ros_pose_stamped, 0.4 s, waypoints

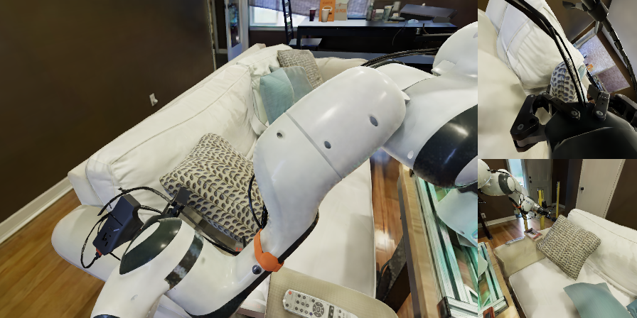R 690 235 498, 40 -88 -27, -48 -45 75, 89. Camera 336 594 961, 34 -74 -58, -92 -39 -4
pose: {position: {x: 0.6902, y: 0.2350, z: 0.4978}, orientation: {x: 0.791, y: -0.100, z: 0.316, w: 0.514}}
gripper: {position: 0.0887}

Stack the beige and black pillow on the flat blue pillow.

pose: {position: {x: 0.6976, y: 0.2460, z: 0.5151}, orientation: {x: 0.779, y: -0.098, z: 0.334, w: 0.522}}
gripper: {position: 0.0888}
